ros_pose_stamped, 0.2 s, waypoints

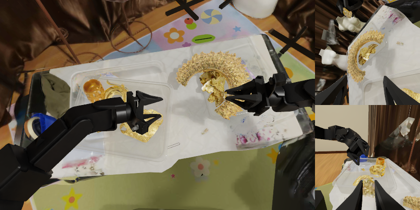R 625 -89 226, 0 99 10, 100 0 2, 17. L 599 118 192, 32 -87 -39, -64 10 -76, 54. Base. Camera 351 78 735, 43 7 -90, 3 -100 -6
right_pose: {position: {x: 0.6247, y: -0.0888, z: 0.2258}, orientation: {x: -0.468, y: -0.480, z: -0.529, w: 0.519}}
right_gripper: {position: 0.0175}
left_pose: {position: {x: 0.5994, y: 0.1184, z: 0.1922}, orientation: {x: 0.382, y: -0.739, z: 0.550, w: 0.070}}
left_gripper: {position: 0.0537}
base: {forward: 0.0000, left: 0.0000, turn_left: 0.000}

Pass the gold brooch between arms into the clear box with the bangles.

right_pose: {position: {x: 0.6183, y: -0.0755, z: 0.2420}, orientation: {x: -0.438, y: -0.436, z: -0.563, w: 0.549}}
right_gripper: {position: 0.0030}
left_pose: {position: {x: 0.5967, y: 0.0927, z: 0.2085}, orientation: {x: 0.317, y: -0.744, z: 0.584, w: 0.073}}
left_gripper: {position: 0.0541}
base: {forward: 0.0000, left: 0.0000, turn_left: -0.001}
